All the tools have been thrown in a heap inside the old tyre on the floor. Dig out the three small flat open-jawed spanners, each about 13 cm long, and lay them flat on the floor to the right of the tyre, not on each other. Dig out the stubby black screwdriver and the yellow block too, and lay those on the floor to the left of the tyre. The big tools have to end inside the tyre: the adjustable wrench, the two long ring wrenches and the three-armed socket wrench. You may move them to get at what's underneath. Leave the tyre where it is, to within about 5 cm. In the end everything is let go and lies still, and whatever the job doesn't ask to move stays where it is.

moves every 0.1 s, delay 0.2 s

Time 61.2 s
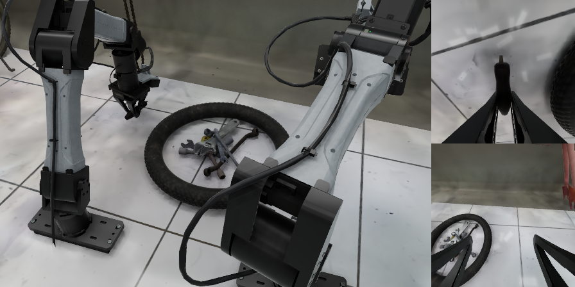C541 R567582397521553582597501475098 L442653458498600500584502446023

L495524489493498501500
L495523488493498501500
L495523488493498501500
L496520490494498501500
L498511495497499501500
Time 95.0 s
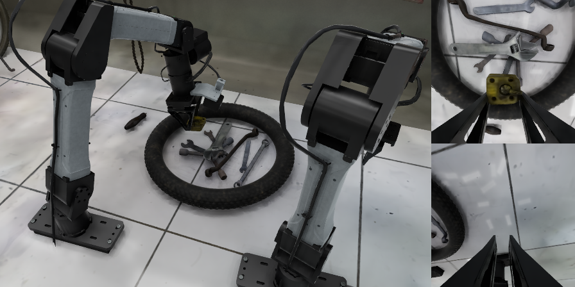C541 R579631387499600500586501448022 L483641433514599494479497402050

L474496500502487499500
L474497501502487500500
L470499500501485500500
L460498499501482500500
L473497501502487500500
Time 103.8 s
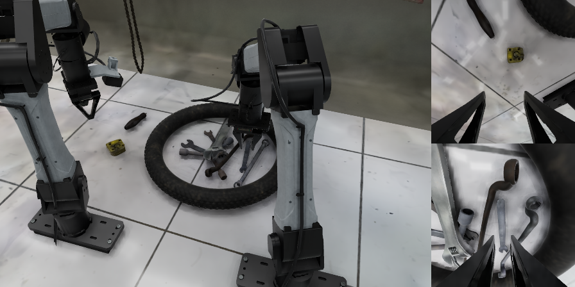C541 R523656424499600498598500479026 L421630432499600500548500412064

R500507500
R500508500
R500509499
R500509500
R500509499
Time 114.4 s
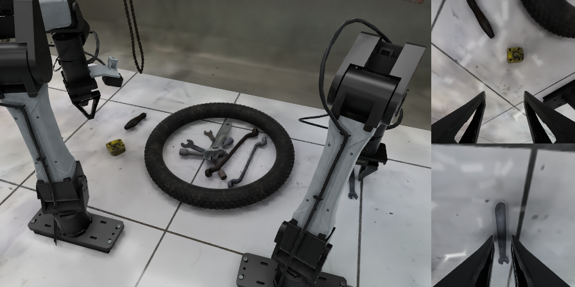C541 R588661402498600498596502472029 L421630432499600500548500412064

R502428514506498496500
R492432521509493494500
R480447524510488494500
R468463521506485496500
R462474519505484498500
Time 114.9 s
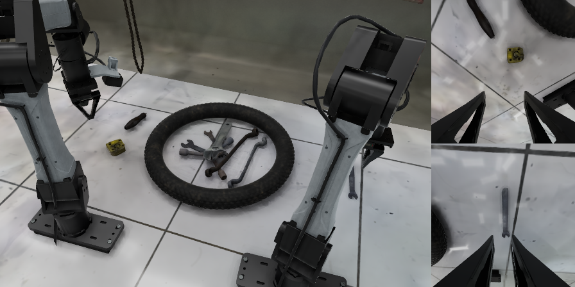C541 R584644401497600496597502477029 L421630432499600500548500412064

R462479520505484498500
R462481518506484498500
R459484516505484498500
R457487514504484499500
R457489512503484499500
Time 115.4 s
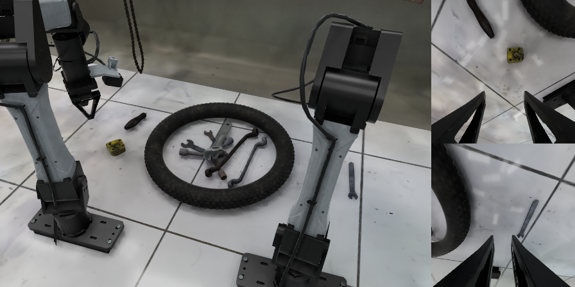C541 R568641408498600496600502499029 L421630432499600500548500412064

R457490510503484500500
R456490510503484500500
R457490510503484500500
R456490511503484500500
R457490512503484500500
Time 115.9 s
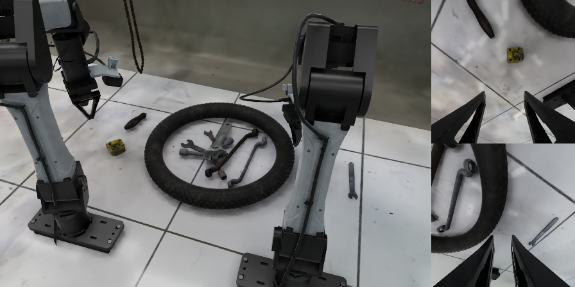C541 R551641412499600496598502521029 L421630432499600500548500412064

R458490514504484500500
R457491517504484501500
R457492519503483501500
R457493518502483501500
R456493517502483501500
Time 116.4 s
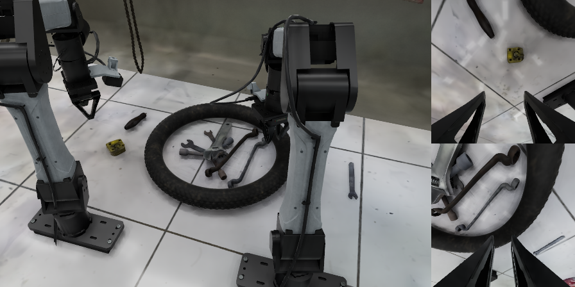C541 R534640416500600497591502542029 L421630432499600500548500412064

R454493517503483501500
R455493516503484501500
R455493515502484501500
R455492516502483501500
R455493516502483501500
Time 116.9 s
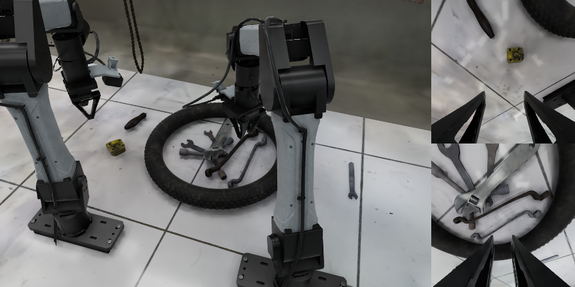C541 R517641421500600497579502562029 L421630432499600500548500412064

R455496515502483501500
R456500514502483501500
R458502513502484502500
R470500510502488501500
R477503507502491501500
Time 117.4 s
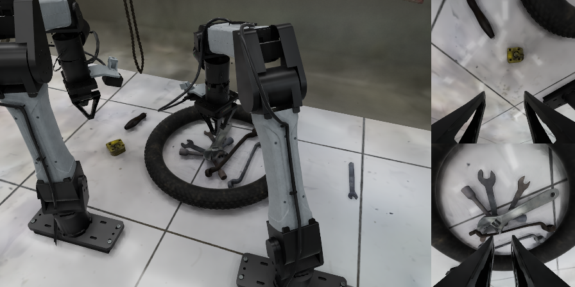C541 R500643426501600497563502577029 L421630432499600500548500412064

R482505506502493501500
R483508506502493501500
R483507507502494502500
R484505507502494502500
R485503506502495502500
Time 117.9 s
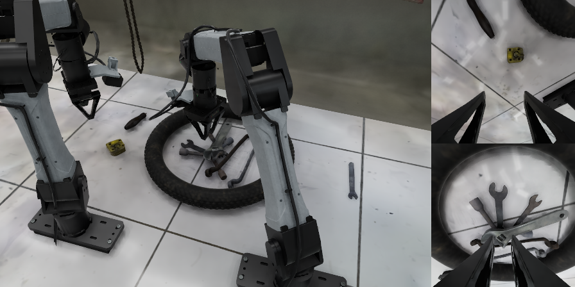C541 R495648427501600496556503583029 L421630432499600500548500412064

R485501507503496502500
R485500507503496502500
R485500507503496502500
R486500507503496502500
R487498507503497502500
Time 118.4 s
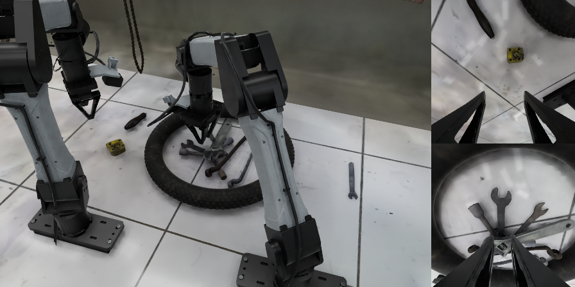C541 R494652427502600495553503585029 L421630432499600500548500412064

R488495506503497502500
R489494506503498502500
R489494506503498502500
R490493506503498502500
R490494506503498502500
R492495504503499502500
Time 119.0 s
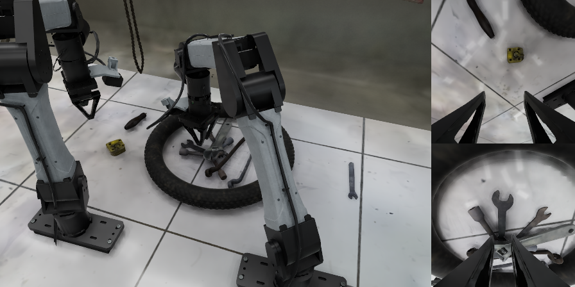C541 R492652428502600495552503586029 L421630432499600500548500412064

R495497502
R498498501
R499498500
R500498501
R500498501
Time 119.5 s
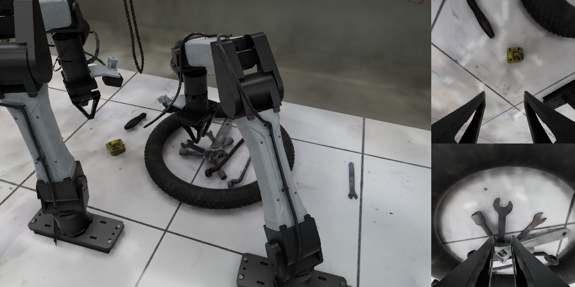C541 R491652429501600498551502586029 L421630432499600500548500412064

R500498501
R500498501
hold
R500498500
R500498500
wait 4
R497505501500502500500
R494512502500504500500
R495517501499503500500
R497522498498503499500
R500522495496502498500
R502526492495502498500
R503528490494501497500
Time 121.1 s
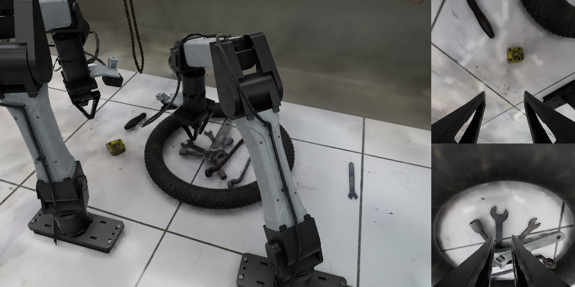C541 R488652432498600503553498585029 L421630432499600500548500412064

R504528489494501497500
R504528489494500497500
R504528489494500497500
R504528489494500497500
R504527489494500497500
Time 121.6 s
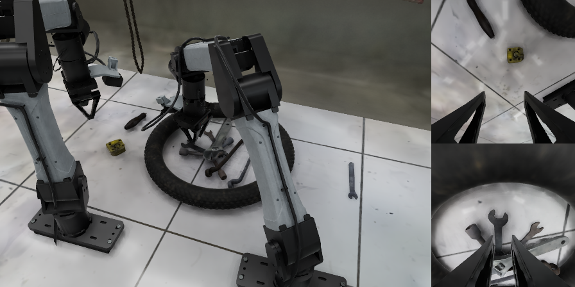C541 R488656432498600503553498585029 L421630432499600500548500412064

R504524489494500497500
R504521489494500497500
R504520489494500497500
R504520489494500497500
R503517491495500498500
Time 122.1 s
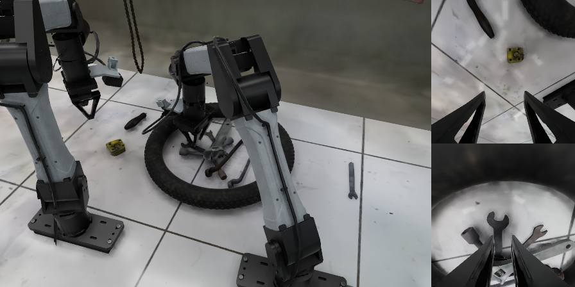C541 R488658432498600502553499585029 L421630432499600500548500412064

R502509494497501499500
R501504497
R501504497
R501504497499500500471
R501504497499500500471
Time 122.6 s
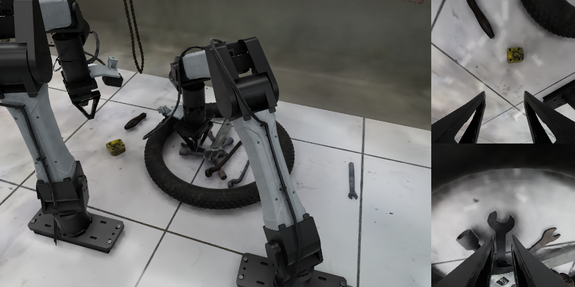C541 R489661430500600499553501585029 L421630432499600500548500412064

R501505496498500500482
R502504496498500499483
R502504496498500499483
R496500500501500504490
R491496503504500509490
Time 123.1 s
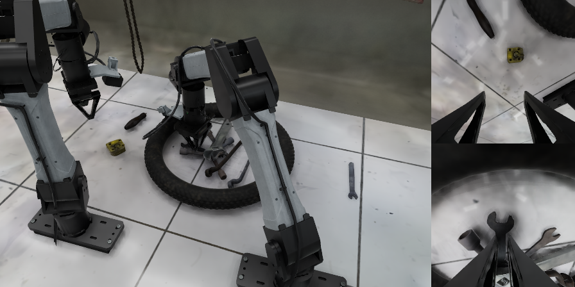C541 R489661430500600499554501584018 L421630432499600500548500412064

R484490507508500515490
R477484512510499520490
R471477516512499524490
R468472516512499526490
R473456512509499522490
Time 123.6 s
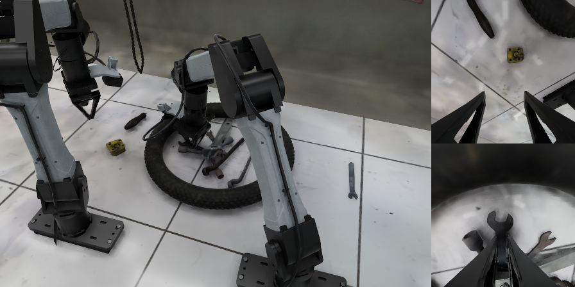C541 R485661434487599511554498584018 L421630432499600500548500412064

R478441508507498518490
R483424508506499514490
R486426510508500512490
R486430518512500512490
R488420520513501510490
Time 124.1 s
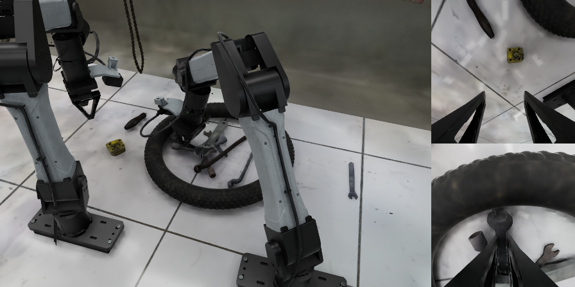C541 R480657432474596509553506585018 L421630432499600500548500412064

R489428518511501509490
R489434519512501509490
R492445516511501508490
R494453513509501507490
R495455512509501506490
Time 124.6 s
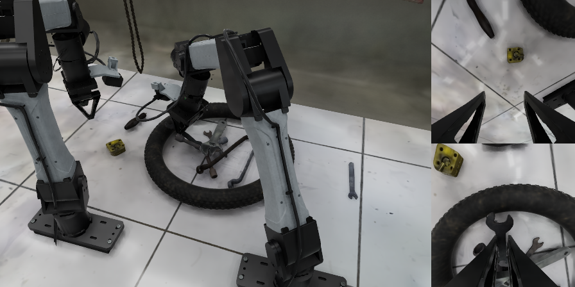C541 R478648434471595512553505585018 L421630432499600500548500412064

R494455512509501506490
R495460511509501506490
R497473507506500504490
R500493502
R502507500
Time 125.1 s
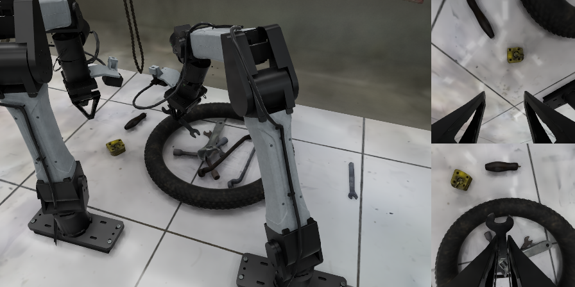C541 R476635437465592521553501585017 L421630432499600500548500412064

R503510499
R503510499
R503510499
R502510499
R502509498
R501509498
R501509498
R501508498
R501505498
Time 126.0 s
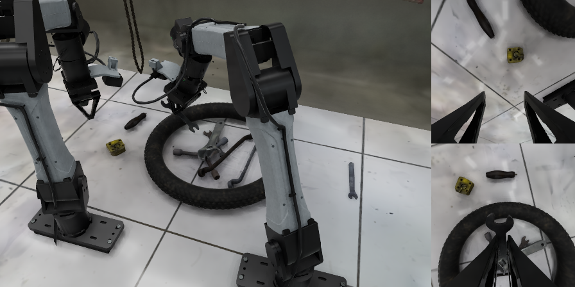C541 R476635437465591521553501585017 L421630432499600500548500412064

R501503499
R501502499
R501502499
R501502499
hold
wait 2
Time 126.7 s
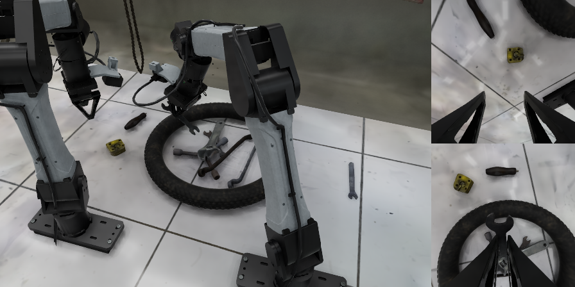C541 R476637437466592519553502585017 L421630432499600500548500412064

hold
R510499498500504499490
R521500495499508498490
R534497492499512497490
R540485494501516498490
R538474496504517499490
R538472497505517499490
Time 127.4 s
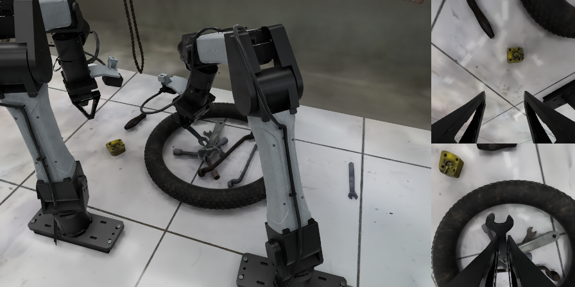C541 R486644432473595513560506580017 L421630432499600500548500412064

R539476494504517498490
R539481494502517498490
R541483493502518498490
R541483491501518498490
R541483490501518498490
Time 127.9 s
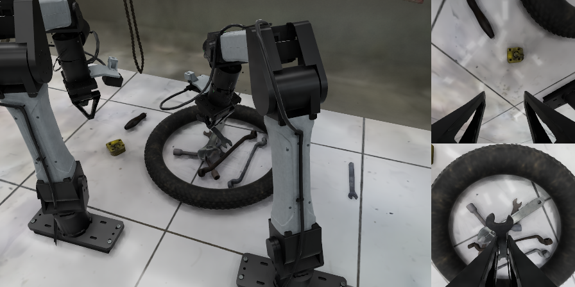C541 R502641429480597517575503566017 L421630432499600500548500412064

R541482491501518498490
R541483491501518497490
R541484491500517497490
R541485490500517497490
R542485490501517498490
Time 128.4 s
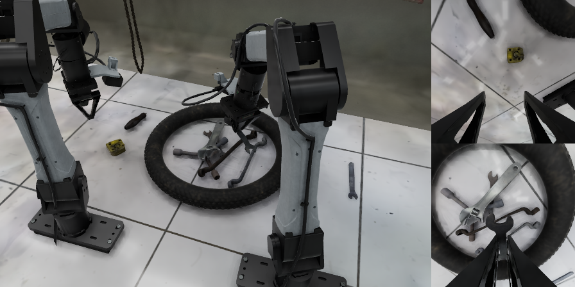C541 R519640424488598515588504548017 L421630432499600500548500412064

R541485490501517498490
R541485490500517498490
R541486490500517498490
R540487490500517498490
R540487489500517497490
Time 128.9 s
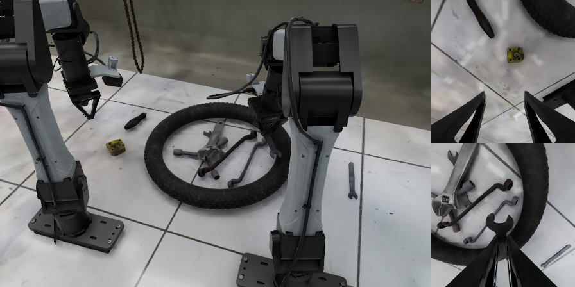C541 R537639419493599510596504528017 L421630432499600500548500412064

R540487489500517497490
R540487490500516497490
R541486490500516498490
R542486491500516498490
R542486495501516497490
